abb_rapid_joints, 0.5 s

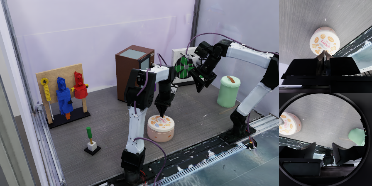R joints 26 69 73 -71 4 9, 205 -213 206, 38 11 -92, 27 -96 0, 67. L joints -54 101 84 -61 -1 1, 202 34 119, 13 -17 -98, -82 -58 -1, 0. Camera -624 606 853, 75 -40 -52, -47 -88 0
T_ROB_R: MoveAbsJ [25.6,68.6,73.1,-71.5,3.6,9.3], vmax, fine, tool0;
T_ROB_R: g_MoveTo 67.0;
T_ROB_L: MoveAbsJ [-54.3,100.7,84.2,-61.1,-0.8,0.7], vmax, fine, tool0;
T_ROB_L: g_MoveTo 0.0;

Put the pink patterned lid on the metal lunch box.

T_ROB_R: MoveAbsJ [25.4,68.0,72.3,-70.3,3.6,9.3], vmax, fine, tool0;
T_ROB_R: g_MoveTo 66.5;
T_ROB_L: MoveAbsJ [-53.3,101.4,85.9,-62.1,-0.2,0.5], vmax, fine, tool0;
